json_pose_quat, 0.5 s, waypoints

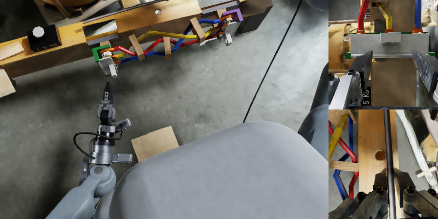R 563 -162 372, 4 49 -87, 100 -8 0, 10. L 385 105 281, 91 -41 1, 1 0 -100, 51. Camera 101 23 1206, 16 -6 -98, -35 -94 0
{"right": {"position": [0.563, -0.162, 0.372], "rotation": [0.174, -0.711, -0.654, -0.188], "gripper": 0.010}, "left": {"position": [0.385, 0.105, 0.281], "rotation": [0.387, -0.383, 0.592, -0.595], "gripper": 0.051}}

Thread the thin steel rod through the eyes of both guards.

{"right": {"position": [0.565, -0.161, 0.378], "rotation": [0.172, -0.712, -0.653, -0.191], "gripper": 0.000}, "left": {"rotation": [0.386, -0.383, 0.592, -0.594], "gripper": 0.050}}
